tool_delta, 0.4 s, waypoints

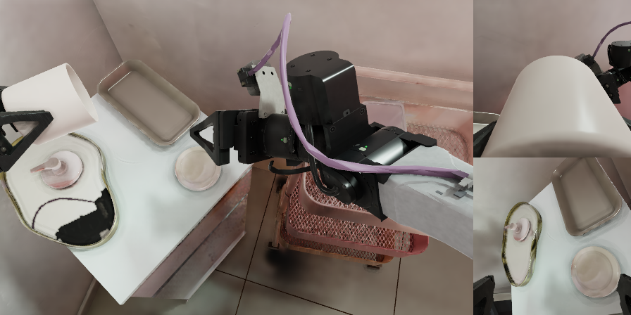R -26 440 233, -77 52 36, 64 64 43, 89. L -254 370 232, 89 0 46, 39 -52 -76, 79. Camera 607, 0 92 40, 100 1 0

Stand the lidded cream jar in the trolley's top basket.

R477525531477465478501 L500501500499499502484
